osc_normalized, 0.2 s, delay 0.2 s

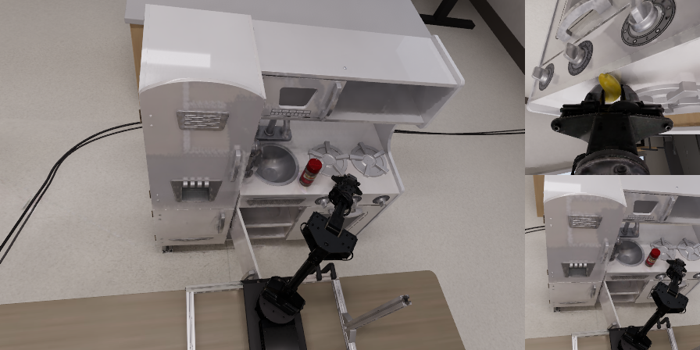R 317 -258 18, 56 -46 -69, 63 78 -1, 21. Camera -197 253 876, 52 -24 -82, -14 -97 20

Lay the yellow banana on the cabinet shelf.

[-0.116, 0.119, 0.116, 0.003, -0.002, 0.002, 0.69]
